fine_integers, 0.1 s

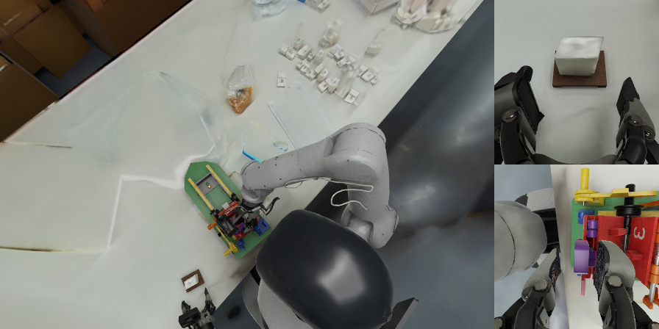R 267 5 212, -21 54 -82, 94 -11 -31, 35. L 233 313 62, 86 -30 -41, -33 -94 0, 79. Camera 209 44 1186, 20 -22 -95, -74 -68 0
26692,450,21218,-19687,-16101,-2510,3514,23252,31275,6227,24612,-4114,15884,7923

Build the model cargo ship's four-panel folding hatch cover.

26689,458,21224,-19692,-16110,-2505,3596,24346,30974,5425,24617,-4108,15897,7954
